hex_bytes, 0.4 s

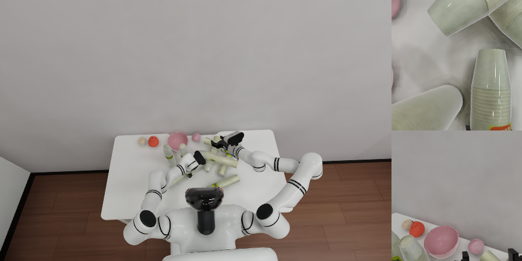R 105 1069 593, -48 57 66, 85 11 52, 59. L -85 1372 516, -13 97 20, 53 24 -81, 48. Camera 1406, -1 85 52, 100 2 0

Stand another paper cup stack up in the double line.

8008008008008008000007FA75F5838087FB8004DF
